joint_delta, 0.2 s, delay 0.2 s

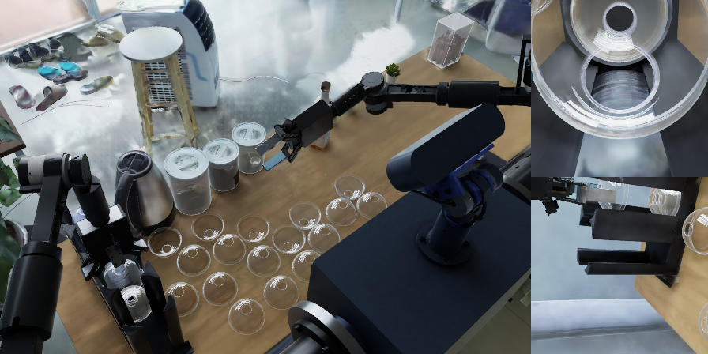R joints -17 35 -82 160 52 -16, 500 -87 304, 12 94 -32, 15 -34 -93, 83. L joints -3 55 -66 90 -93 -27, 505 318 186, 1 2 -100, 7 100 3, 75. Camera -120 393 1114, 53 -42 -74, -62 -79 0

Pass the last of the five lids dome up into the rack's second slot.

R500500500500500500501 L529497497514527498501
